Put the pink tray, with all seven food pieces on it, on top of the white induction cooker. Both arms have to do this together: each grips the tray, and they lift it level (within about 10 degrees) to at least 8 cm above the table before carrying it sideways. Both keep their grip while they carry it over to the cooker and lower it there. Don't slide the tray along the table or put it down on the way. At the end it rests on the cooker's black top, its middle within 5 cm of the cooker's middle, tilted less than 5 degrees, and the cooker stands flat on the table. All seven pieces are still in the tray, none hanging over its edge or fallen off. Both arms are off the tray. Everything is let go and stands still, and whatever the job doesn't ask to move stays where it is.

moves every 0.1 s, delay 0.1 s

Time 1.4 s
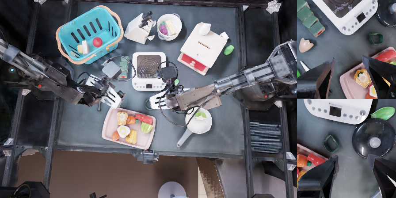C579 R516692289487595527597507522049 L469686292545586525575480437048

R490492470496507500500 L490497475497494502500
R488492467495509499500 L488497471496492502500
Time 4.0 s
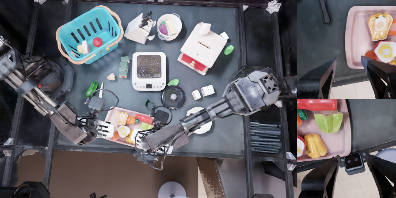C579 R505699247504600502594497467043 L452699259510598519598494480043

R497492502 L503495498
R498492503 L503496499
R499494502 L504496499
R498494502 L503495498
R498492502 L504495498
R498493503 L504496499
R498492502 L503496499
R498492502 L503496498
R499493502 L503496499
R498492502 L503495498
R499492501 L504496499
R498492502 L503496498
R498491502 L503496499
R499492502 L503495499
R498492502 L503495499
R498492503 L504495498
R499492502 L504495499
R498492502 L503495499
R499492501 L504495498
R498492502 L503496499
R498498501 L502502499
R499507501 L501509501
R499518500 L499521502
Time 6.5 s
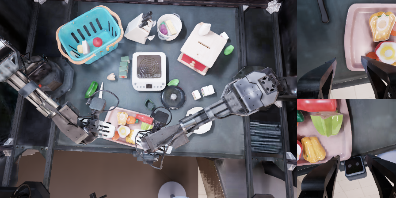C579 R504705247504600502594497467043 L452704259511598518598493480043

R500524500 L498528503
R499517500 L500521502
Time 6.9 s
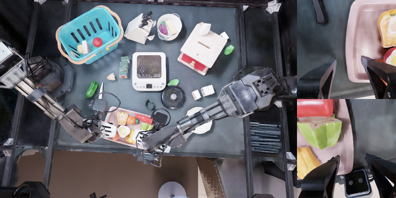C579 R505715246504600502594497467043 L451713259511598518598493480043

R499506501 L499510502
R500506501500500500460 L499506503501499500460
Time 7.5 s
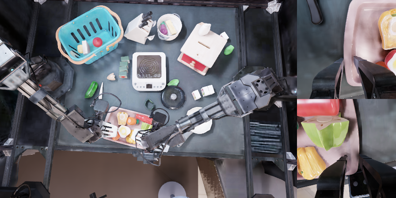C579 R502715247501600501594499466017 L452715259512598517598491481017

R506503500501499498484 L497504503501499501484
R505497501 L498498502
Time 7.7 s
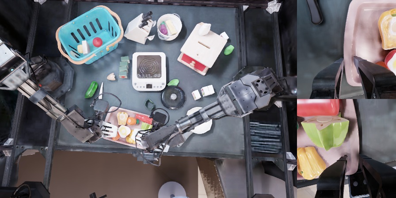C579 R502715247501600501594499466017 L452715259512598517598491481017

R503487499 L499492502
R503480499 L499485500
R503473497 L500478499
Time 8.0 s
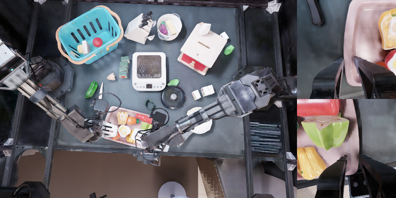C579 R503715247502600502594499466017 L453714259512598518598492481017

R501476495 L499481498
R501482495 L500487498
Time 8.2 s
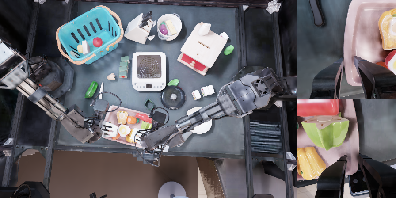C579 R503713248503600503594498466017 L453712260511597519598493481017

R501486495 L499491498
R502487495 L499492498
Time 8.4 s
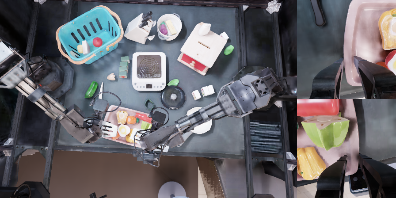C579 R503712248503600504594498466017 L453711260511597520598493481017

R501487495 L500493498
R501488495 L500492497
R502488495 L500492498
R501486495 L500493498
R502487495 L500493498
R501487495 L499492498
R501487495 L500492498
R501487494 L500493498
R501488495 L500493498
R502488495 L500492498
R501487495 L500493498
R501488495 L500493498
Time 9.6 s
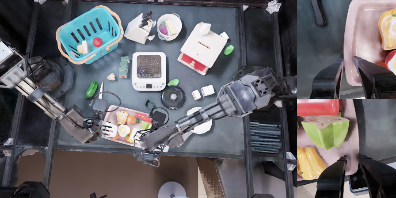C579 R503711248504600503594498466017 L453711260511597520598493481017

R501489496 L499493498
R502489495 L500493498
R501488495 L500493498
R501488495 L500493498
R501488495 L500492498
R502489495 L499493498
R502490496 L500493498
R502490496 L500494498
R501489496 L500494499
R502483495 L500489498
R502479496 L500483498
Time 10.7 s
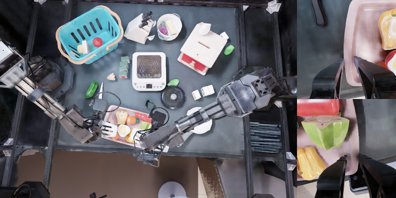C579 R502711248504600503594498466017 L452711259511598519598493481017

R501466495 L500471498
R501456495 L501462498
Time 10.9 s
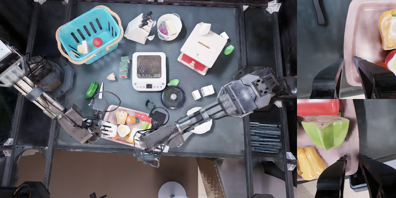C579 R502709248504600503594498466017 L452708259510598519598493481017

R502447496 L501452499
R503442496 L500446498
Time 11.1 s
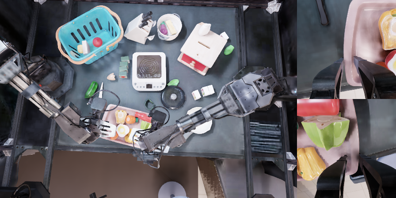C579 R502703248504600504594498466017 L452702259510598520598494481017

R506444507498498501490 L504450507
R511450515498497501490 L509456516499497499490
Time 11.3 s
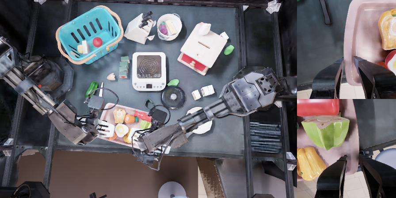C579 R502695248504600504594498466017 L452694260510598520598494481017

R516468528498496500490 L512471524499496499490
R518481534498495500490 L514485529499495499490
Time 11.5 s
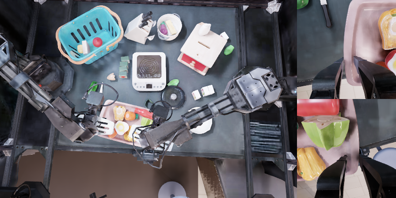C579 R504688251504600503595498468017 L454688262510598519598493482017

R518489536498495501490 L514492530499495499490
R517492538499495501490 L513495532500495499490
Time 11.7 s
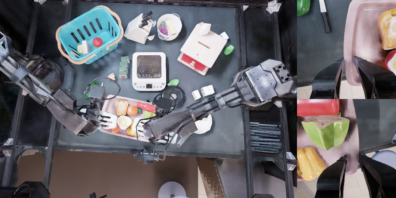C579 R507686257504600503595497470017 L456686267510598519599493485017

R518495538499495501490 L512496533500495499490
R517495539499496501490 L513497534500495499490
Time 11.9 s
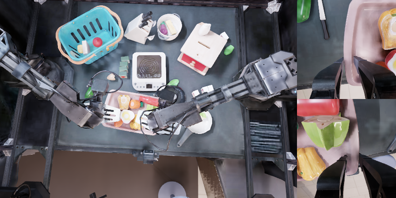C579 R510686264503600502596497473017 L459685272509598519599493488017

R513496528499497500490 L510497526500496499490
R513496528499497500490 L510497526501496499490
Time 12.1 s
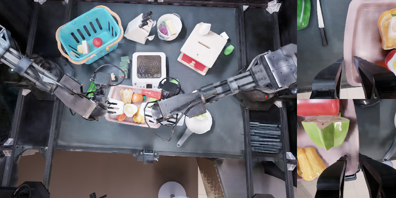C579 R512686270503600502597498476017 L461685277509598519599493490017

R515496533500496501490 L511498529501496500490
R517497539500495500490 L513497535501495499490
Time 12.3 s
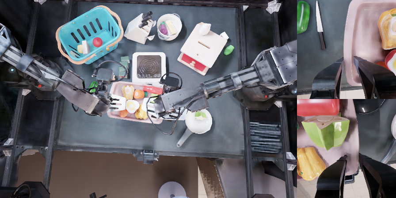C579 R514686275503600502597498478017 L463685281508598519599493492017

R513496528499496500490 L510498526501496499490
R513497529499497500490 L510498526501496499490
